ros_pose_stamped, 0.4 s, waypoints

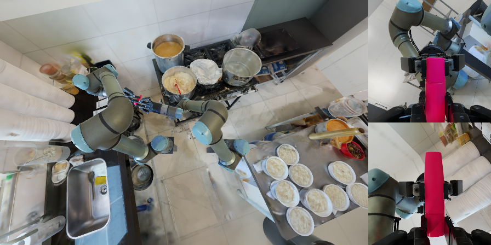R 253 458 352, 14 97 20, -53 24 -81, 24. L 295 470 332, -12 -97 -21, -51 24 -83, 26. Camera -67 105 996, 29 3 -96, 4 -100 -2
right_pose: {position: {x: 0.2534, y: 0.4582, z: 0.3524}, orientation: {x: -0.591, y: 0.229, z: 0.175, w: 0.754}}
right_gripper: {position: 0.0245}
left_pose: {position: {x: 0.2953, y: 0.4702, z: 0.3316}, orientation: {x: 0.172, y: -0.759, z: 0.592, w: 0.211}}
left_gripper: {position: 0.0260}

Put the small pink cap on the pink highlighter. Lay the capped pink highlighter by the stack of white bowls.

right_pose: {position: {x: 0.2560, y: 0.4575, z: 0.3510}, orientation: {x: -0.593, y: 0.231, z: 0.177, w: 0.751}}
right_gripper: {position: 0.0617}
left_pose: {position: {x: 0.2954, y: 0.4703, z: 0.3315}, orientation: {x: 0.172, y: -0.759, z: 0.592, w: 0.211}}
left_gripper: {position: 0.0000}
